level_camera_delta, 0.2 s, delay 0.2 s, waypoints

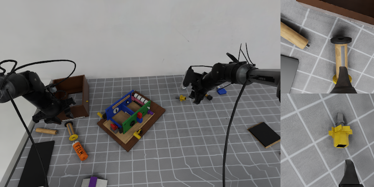R 222 538 469, -16 90 39, 42 -30 86, 37. L -306 507 325, 11 99 10, 88 -15 44, 39. Camera 597, -2 75 66, 100 3 0

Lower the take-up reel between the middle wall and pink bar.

R494498493494501505501 L493513497497495500501
